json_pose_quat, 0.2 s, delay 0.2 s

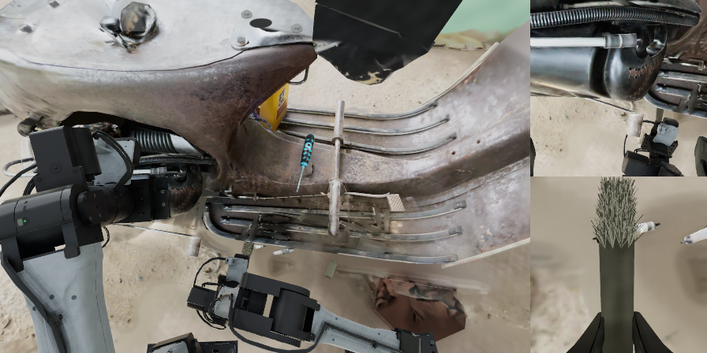R 229 129 84, 65 -17 -74, -20 -98 5, 18. L 275 278 571, 50 2 -86, 3 -100 0, 98. Camera 37 52 1068, 48 -1 -88, -4 -100 -1
{"right": {"position": [0.229, 0.129, 0.084], "rotation": [0.061, 0.928, -0.083, 0.358], "gripper": 0.018}, "left": {"position": [0.275, 0.278, 0.571], "rotation": [0.004, -0.965, -0.015, -0.261], "gripper": 0.098}}

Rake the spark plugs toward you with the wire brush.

{"right": {"position": [0.229, 0.140, 0.115], "rotation": [0.036, 0.930, -0.052, 0.363], "gripper": 0.000}, "left": {"rotation": [0.005, -0.965, -0.015, -0.261]}}
